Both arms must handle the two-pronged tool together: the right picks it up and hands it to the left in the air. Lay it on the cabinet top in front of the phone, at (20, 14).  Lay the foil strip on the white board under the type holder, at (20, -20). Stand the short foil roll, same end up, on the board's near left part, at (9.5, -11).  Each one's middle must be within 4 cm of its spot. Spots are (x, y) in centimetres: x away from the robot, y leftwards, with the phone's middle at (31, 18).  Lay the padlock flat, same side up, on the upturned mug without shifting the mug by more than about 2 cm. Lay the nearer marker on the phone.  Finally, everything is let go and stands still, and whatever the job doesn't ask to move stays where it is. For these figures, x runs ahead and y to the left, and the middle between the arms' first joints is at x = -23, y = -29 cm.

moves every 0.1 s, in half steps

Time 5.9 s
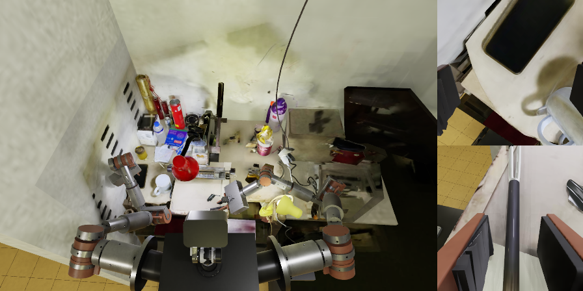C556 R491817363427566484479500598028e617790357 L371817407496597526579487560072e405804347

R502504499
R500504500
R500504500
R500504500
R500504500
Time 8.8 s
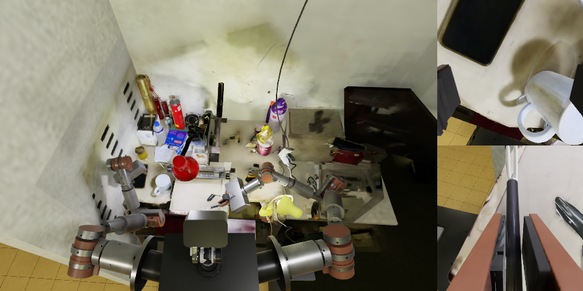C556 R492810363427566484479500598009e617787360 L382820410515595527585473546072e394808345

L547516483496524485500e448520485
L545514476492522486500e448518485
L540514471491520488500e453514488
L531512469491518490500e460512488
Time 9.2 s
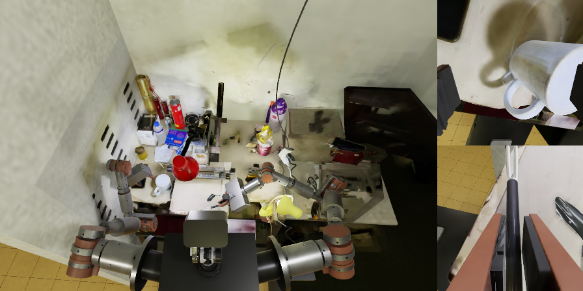C556 R492810363427566484479500598009e617787360 L391822405529594519588466534072e385812342

L523510471492514492500e468508490
L514506482495508495500e481504493
L504502493e493502498
hold
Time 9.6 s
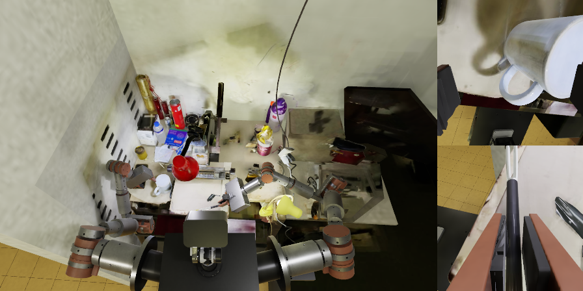C556 R492810363427566484479500598009e617787360 L394823402533593515588464531072e381813341

hold
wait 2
L504500499500504500500e498500501
L514496498501510498500e496500501
L526492495504520493500e492498502
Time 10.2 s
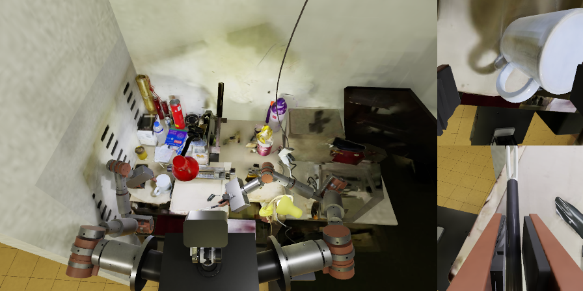C556 R492810363427566484479500598009e617787360 L396823401535593513589463526072e381813341

L537486490505530488500e489498505
L543480484505538486500e486496508
L548476479506544484500e484494508
L552472472507548481500e482496509
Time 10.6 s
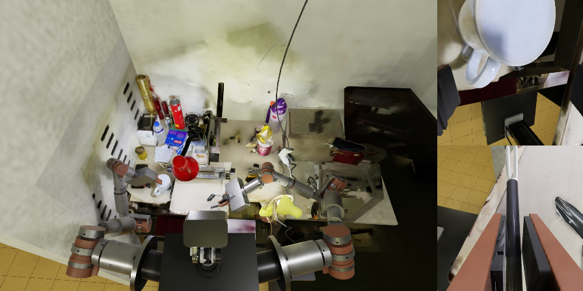C556 R492810363427566484479500598009e617787360 L406818397548587505587452496072e377812343

L554468463509552481500e479494508
L552464455509554479500e480494510
L546462448509554479500e480494510
L539462444511554478500e478494510
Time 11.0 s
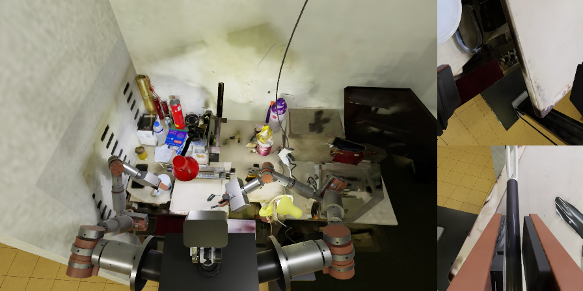C556 R492810363427566484479500598009e617787360 L417811387561579488569440460072e373811345

L532462442508552477500e480492510
L526462441507550480500e480492510
L519464445507544481500e482492509
L512468451506538482500e485494506
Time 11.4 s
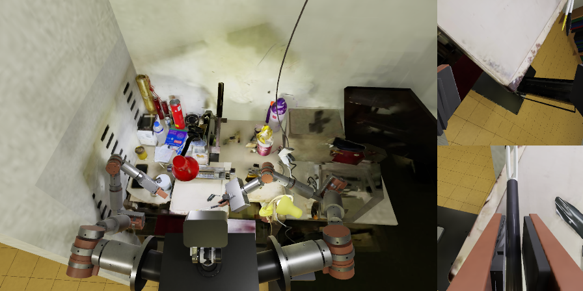C556 R492810363427566484479500598009e617787360 L422803374565570470541435436072e369809346

L505474457504530484500e489496505
L502480468503522489500e491496505
L502488483500512494500e495496503
L500496494e499498502
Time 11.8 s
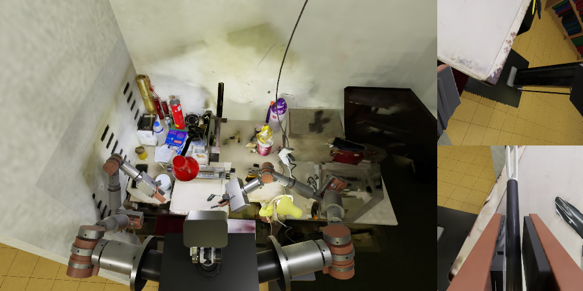C556 R492810363427566484479500598009e617787360 L423799369565566462527433431072e368809347

hold
hold
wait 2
R476490496511492503492e483490515
R424468485536472511492e443462544
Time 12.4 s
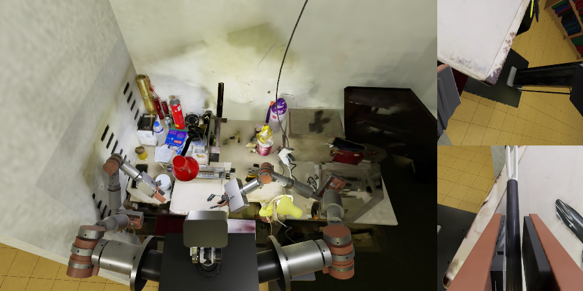C556 R488809363426566485474493596009e615785362 L423799369565566462527433431072e368809347

R388452476554458515492e414434564
R411462476546466509492e425438553
R461482487521484503492e465470524
R493494496504496501492
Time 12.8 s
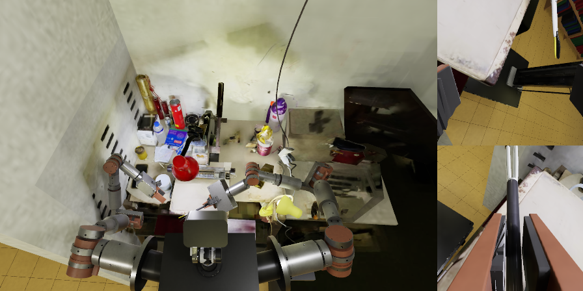C556 R473802359425565487458468585009e602776371 L423799369565566462527433431072e368809347

R500500500
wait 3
R476498511511498503492e483492507
R419494536538490511492e439474520
R359484554567478517492e394450528
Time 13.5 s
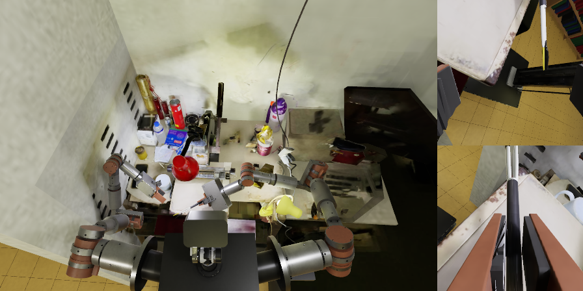C556 R462803365422563496456450574009e595772373 L423799369565566462527433431072e368809347

R334472554583472517492e371432528
R351468538582472513492e379428518
R403474517558478507492e419448507
R461490502523490502492e465478501
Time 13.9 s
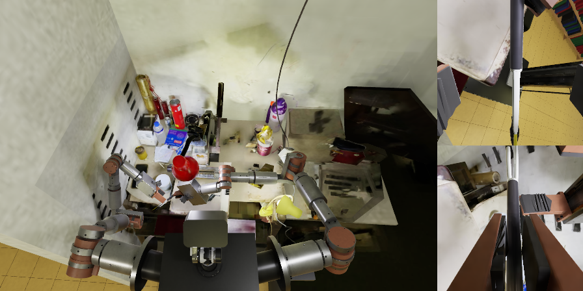C556 R436797372416554511452419534009e575761376 L423799369565566462527433431072e368809347

R491498498
hold
hold
hold
R485492504e487494499
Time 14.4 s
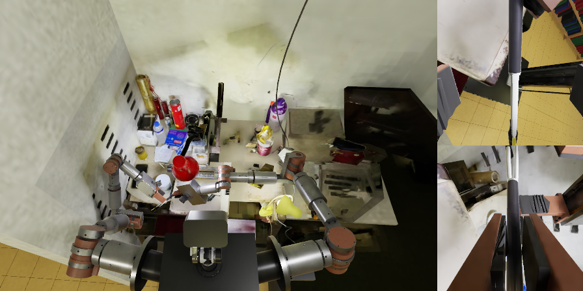C556 R436797372417554511452419533009e573760376 L423799369565566462527433431072e368809347

R457478511496498501492e464484497
R451474511e459482494
R475484507e479490497
R494496500
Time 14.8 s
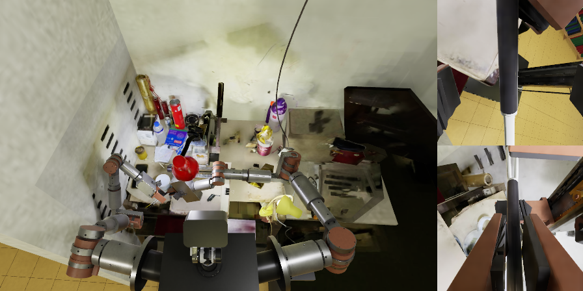C556 R429794374416554509452419534009e568758375 L423799369565566462527433431072e368809347

hold
hold
hold
L500500500500502500460
L500500500500500500460
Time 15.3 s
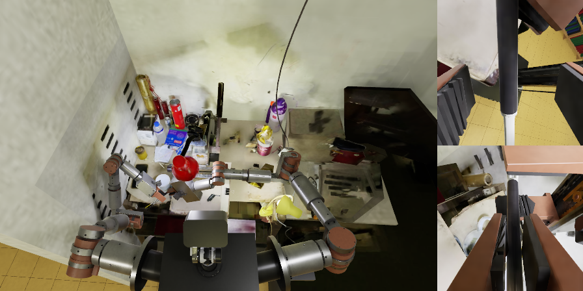C556 R429794374416554509452419534009e568758375 L423799369565565461526433431044e368809347

L500500500500500500460
L500500500500500500464
L500500500500500500479
L500500500500500500491
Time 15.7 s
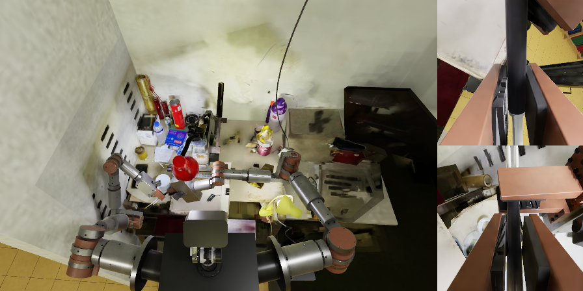C556 R429793374416553509452419534009e568758375 L422799369565566462527433430010e368808347

L500500500500500500491
L500500500500500500491
R500500500500498500532
R500500500500498500532
R500500500500500500517
hold
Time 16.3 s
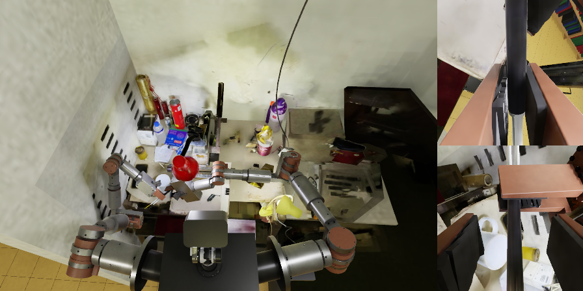C556 R429793374416554509452419534040e568758375 L422799369565566462527433431010e368808347

hold
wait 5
R512494499e512496505
R540478494e539484514
R574462489e571466525
